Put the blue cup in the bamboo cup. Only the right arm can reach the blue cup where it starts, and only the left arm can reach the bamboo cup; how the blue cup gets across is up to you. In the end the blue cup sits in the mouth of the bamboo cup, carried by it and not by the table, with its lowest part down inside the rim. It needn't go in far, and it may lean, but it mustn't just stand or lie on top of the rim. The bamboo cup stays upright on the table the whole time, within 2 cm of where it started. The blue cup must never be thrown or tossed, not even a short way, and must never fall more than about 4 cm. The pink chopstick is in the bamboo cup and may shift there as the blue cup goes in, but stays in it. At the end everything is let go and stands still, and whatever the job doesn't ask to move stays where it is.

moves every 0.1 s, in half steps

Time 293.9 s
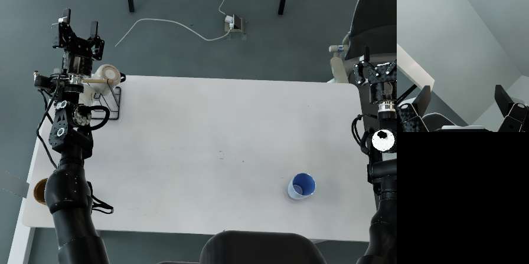C568 R620688387504476597564426479088e607701266 L422677406506466594451417473088e425691286

R498506492498500502500 L505506490498502498500
R493510484496500504500 L509512480494502496500
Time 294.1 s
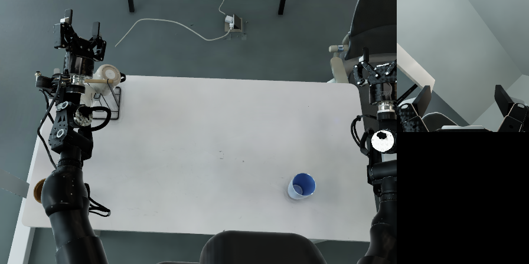C568 R620689386505477597565427480088e608701265 L423678405507467594450417474088e422692284

R491520472494498506500 L510524463490502495500
R486524463492498506500 L514530453488504493500
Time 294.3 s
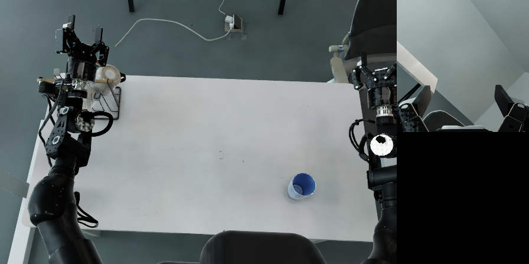C568 R618690383505479598567428482088e610703260 L425680401507470595448418478088e415692279

R483536451486498509500 L523540437484508491500
R479540443487498513500 L526548427479508489500
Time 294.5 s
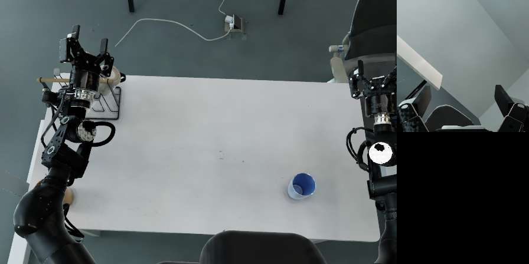C568 R616694378505484599570430485088e613706254 L428684395509476597444419485088e408693273

R474552431483496515500 L534560412475510487500
R470558421481496517500 L541564404471510485500
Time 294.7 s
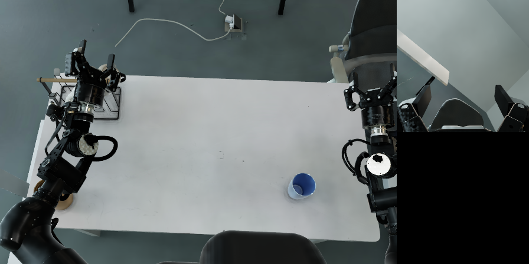C568 R614699371505491599575434490088e616707246 L432690386511484598439421495088e402692267

R467564414479496517500 L541570400469510486500
R465568412479496519500 L543570400471512485500e462500432
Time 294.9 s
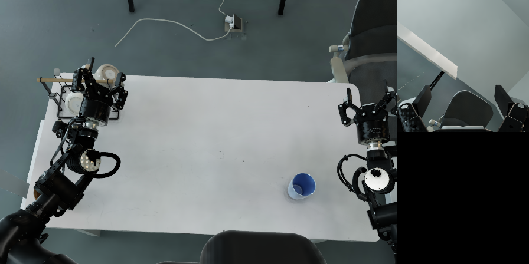C568 R611704364504497600578438495088e618708240 L436695379514492599435424503088e398691262

R467570412479496519500 L541574400471512483500e471502435
R467572414479496519500 L543584398469510484500
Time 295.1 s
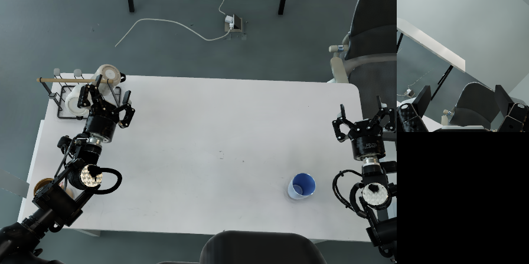C568 R607712353502506600584446501088e620708230 L442703367519503598430430515088e395691254

R468574416477498519500 L543582400469510486500
R468576416477498519500 L543578402469512484500
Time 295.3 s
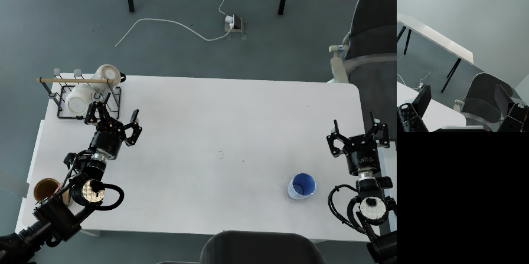C568 R603719345501514599588452506088e620708222 L446711357523512596427437526088e393690249

R468576416479496519500 L541580404469512484500
R470578417477496519500 L543580406471510485500e492504456
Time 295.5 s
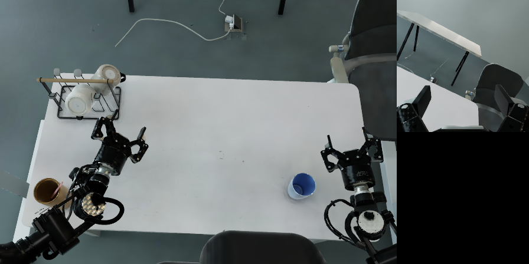C568 R601725338499520598590457510088e620707217 L450717351528518594425443533088e391689246

R472578419477496519500 L543582406471510483500e494510458
R472578421479498519500 L545588404469512482500
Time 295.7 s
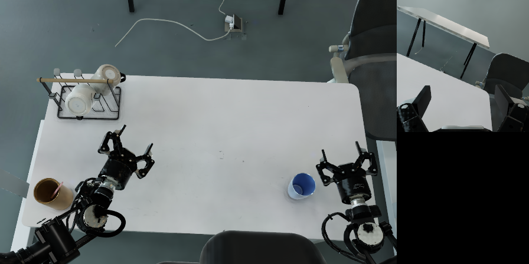C568 R597735328495529596593467515088e620705210 L455727339534527590423453543088e391690241

R470584421477498521500 L543590406467512484500
R470586423477496521500 L541588408469510484500
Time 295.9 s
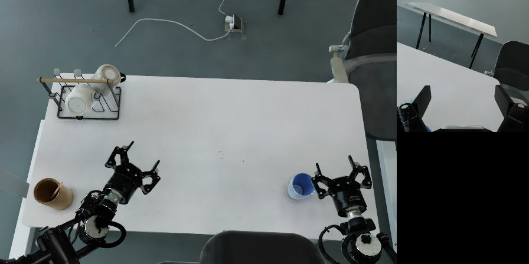C568 R594743320492536593595475518088e619704205 L460737330539535585422463551088e391691239

R472588425477496521500 L542590412471510483500
R474590429477498521500 L542592414469512484500
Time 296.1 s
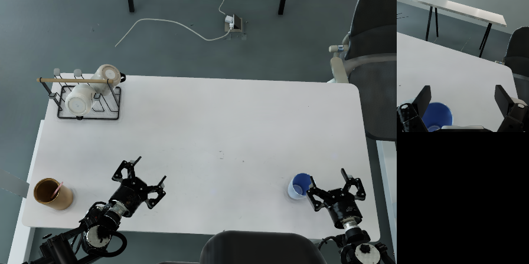C568 R591752313487542590596484521088e618703202 L464746322545541579423473558088e391693237

R477586437479498519500 L538590420471510483500
R481580443481498517500 L534588426473508483500e511534479
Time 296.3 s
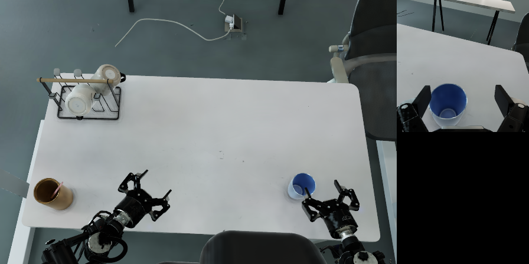C568 R589760307483548586597492523088e617703200 L468756314550546573424484563088e392695235

R486568457485500513500 L529578440477508485500
R488556467489500511500 L523566451481506489500
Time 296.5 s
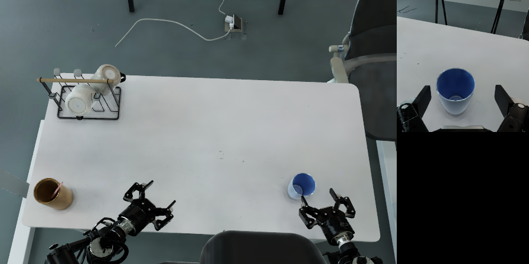C568 R588765303482551584597496523088e617704199 L470762309554548569425491565088e393698234

R491538476492500508500 L516546467486504493500
R495530482492500506500 L513532477490504495500
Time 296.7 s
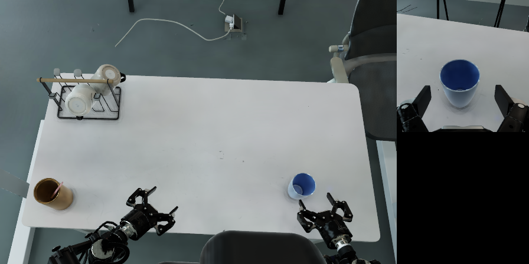C568 R586770300479553582597501524088e616705198 L472768305557551565426497567088e394700233

R498516492 L505516490
R500504498 L502504498
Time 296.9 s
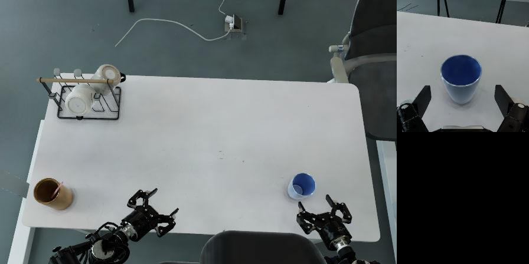C568 R586771300479554581597502524088e616705198 L472769305558551564427498568088e394701233

hold
hold
R496512504
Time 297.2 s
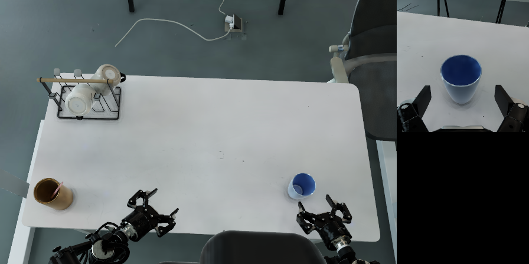C568 R586772300479554581597502524088e615705198 L472769305558551564427499568088e394701233

R494524508
R491540520
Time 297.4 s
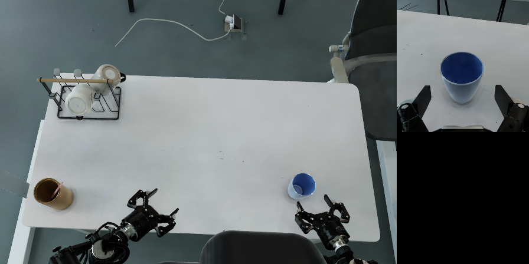C568 R586775301479554581597502524088e614708200 L473769305558551564427499568088e394701233

R488552533
R486544545
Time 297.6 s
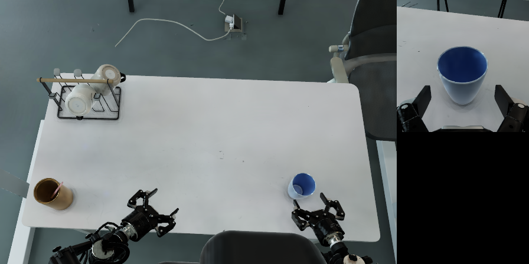C568 R585781304479554581597502524088e612713203 L473769305558551564427499568088e394701233

R485532553
R486524549
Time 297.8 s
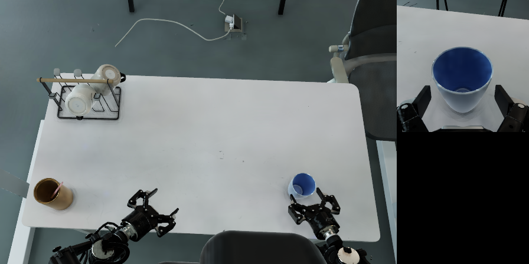C568 R583784309479554581597502524088e610717207 L473769305558551564427499568088e394701233

R488520543
R491514528
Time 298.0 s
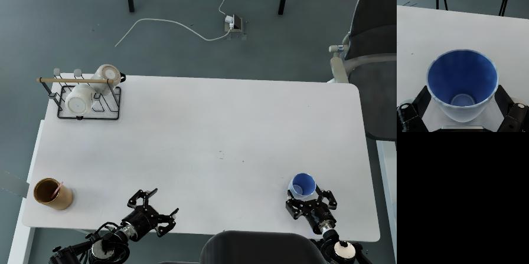C568 R583786313479554582597502524088e609719210 L473769305558551564427499568088e394701233

R493508520
R496506508500500500460
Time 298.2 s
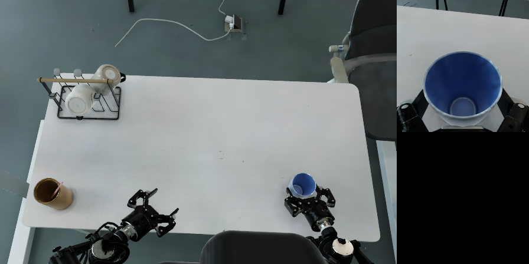C568 R582786314479554582597502524082e608720211 L473769305558551564427499568088e394701233

R498502502502500500460
R498500500500500500460
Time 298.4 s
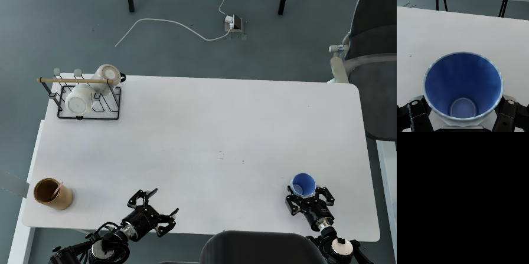C568 R582786315479553582597502524075e608720211 L473769305558551564427499568088e394701233

R498502500500500500460
R500502500500500500460
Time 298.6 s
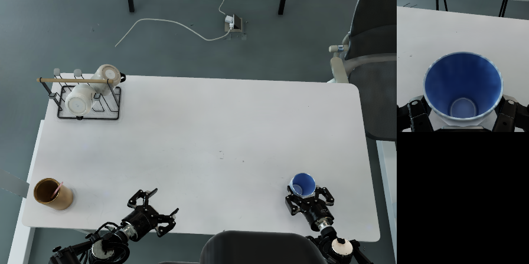C568 R582786315479553582597502523075e608720211 L473769305558551564427499568088e394701233

R500502500500500500460
hold
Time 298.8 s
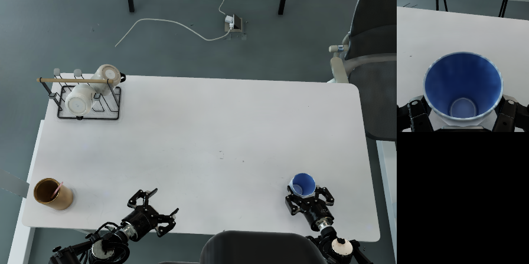C568 R582786315479553582597502523075e608720211 L473769305558551564427499568088e394701233

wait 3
R492490498
R482478499500498500490
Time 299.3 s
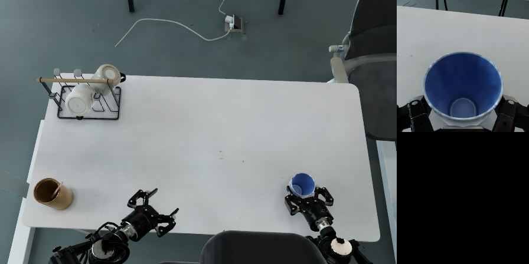C568 R581786315479554582597502524075e608720211 L473769305558551564427499568088e394701233

R450468505500488500490
R424466508502482500490
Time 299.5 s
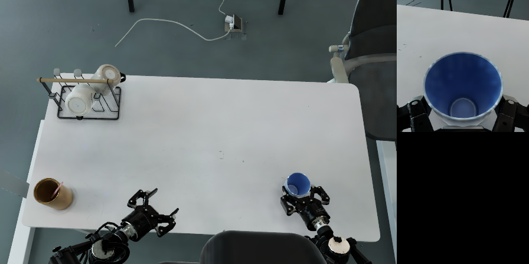C568 R575783314475555580596502529075e608720212 L473769305558551564427499568088e394701233

R399466513504478502490
R384472512502476502490
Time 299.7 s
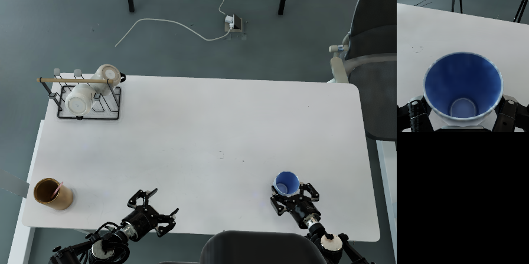C568 R564781315468555577593502537075e607721214 L473769305558551564427499568088e394701233

R377474514502476502490
R377478516504476502490
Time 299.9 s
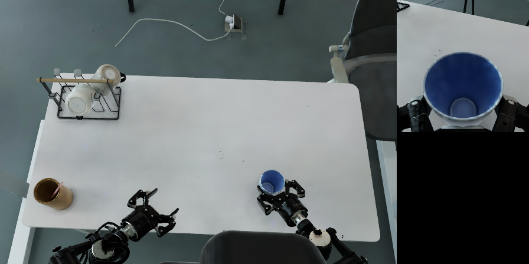C568 R552780316461555574589502545075e605724218 L473769305558551564427499568088e394701233

R375482516504476502490
R377486514502476502490
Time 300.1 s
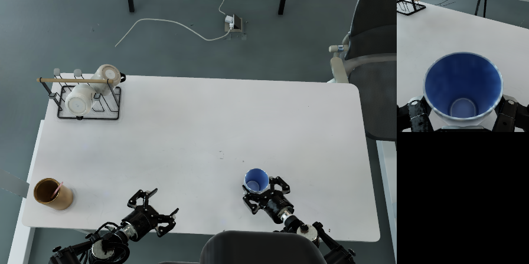C568 R539779317455555570585502553075e601726222 L473769305558551564427499568088e394701233

R375490514502474502490
R375494514502474502490
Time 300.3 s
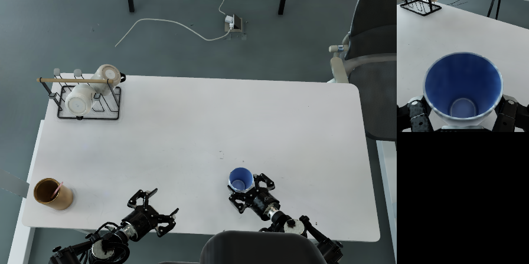C568 R527779318448555566579502561075e597729228 L473769305558551564427499568088e394701233

R385496514502478502490
R390498512502478504490
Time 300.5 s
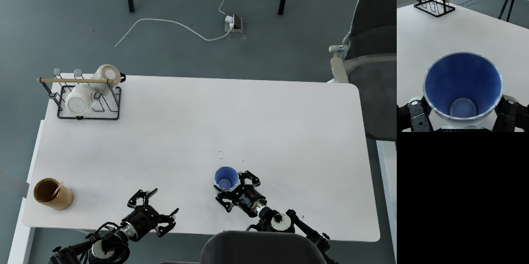C568 R515780319443555561574502567075e592731234 L473769305558551564427499568088e394701233

R406506511502480502490
R420508510502484502490
